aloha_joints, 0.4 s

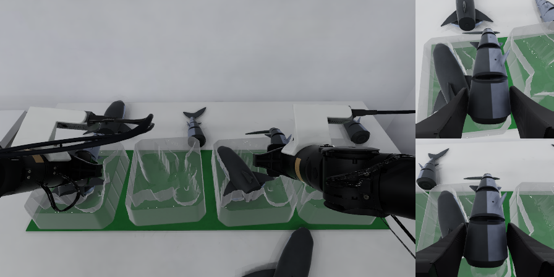R joints 44 86 -48 -63 33 91, 334 -122 138, 73 3 -68, 0 -100 -4, 44. L joints -8 69 -38 0 21 -4, 313 260 136, 66 -6 -75, -8 -100 0, 45. Camera 7 26 507, 72 -1 -70, -1 -100 0
[-0.132, 1.207, -0.656, -0.001, 0.371, -0.076, 0.51, 0.772, 1.497, -0.832, -1.092, 0.573, 1.594, 0.49]

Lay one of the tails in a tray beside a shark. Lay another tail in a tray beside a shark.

[-0.131, 1.221, -0.659, 0.000, 0.355, -0.070, 0.33, 0.776, 1.514, -0.835, -1.101, 0.591, 1.608, 0.34]
